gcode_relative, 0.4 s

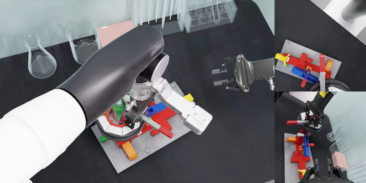R 483 -203 247, 19 93 -32, 85 1 53, 19. L 445 -3 210, -2 0 -100, -67 74 1, 11. Camera 93 86 1089, 42 -10 -90, -23 -97 0

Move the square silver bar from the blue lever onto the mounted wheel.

T1 G91 G1 X0.0 Y0.0 Z0.0 A0.0 B0.0 C0.0 S18.5
T2 G91 G1 X-12.2 Y7.5 Z0.0 A0.1 B0.2 C-16.5 S0.0
